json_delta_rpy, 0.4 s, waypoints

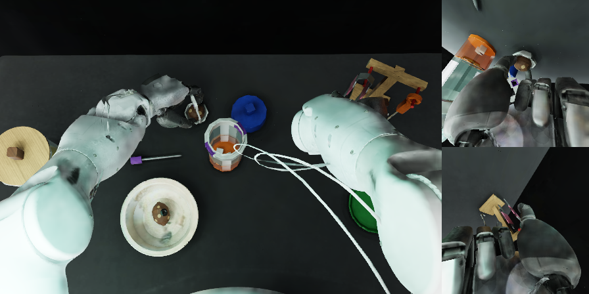R 526 -268 149, 42 2 -91, 28 95 15, 60, tips -60 -56 201, -57 -128 201, -26 -72 102, -8 -80 92, 10 -87 83. L 564 73 29, -7 -44 -90, 96 -26 5, 34, tips -46 76 194, -46 122 194, -23 77 100, -6 82 91, 13 89 80. Camera 243 18 951, 24 -1 -97, -3 -100 0

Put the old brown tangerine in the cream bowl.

{"right": {"position": {"x": -0.1, "y": 0.0, "z": 0.1}, "rotation": {"roll": -0.1, "pitch": 0.0, "yaw": 0.1}, "grip": 0.65, "thumb": {"thumb_x": 0.2, "thumb_y": -0.5, "thumb_z": 0.0}, "index": {"index_x": 0.3, "index_y": 0.6, "index_z": 0.0}, "ring": {"ring_x": -0.1, "ring_y": -0.1, "ring_z": -0.1}}, "left": {"position": {"x": 3.9, "y": 8.6, "z": 14.9}, "rotation": {"roll": 0.0, "pitch": -0.2, "yaw": 0.2}, "grip": 0.00, "thumb": {"thumb_x": -0.1, "thumb_y": -0.1, "thumb_z": 0.0}, "index": {"index_x": 0.0, "index_y": -0.1, "index_z": 0.0}, "middle": {"middle_x": 0.0, "middle_y": 0.1, "middle_z": -0.1}, "ring": {"ring_x": -0.1, "ring_y": 0.1, "ring_z": -0.1}}}
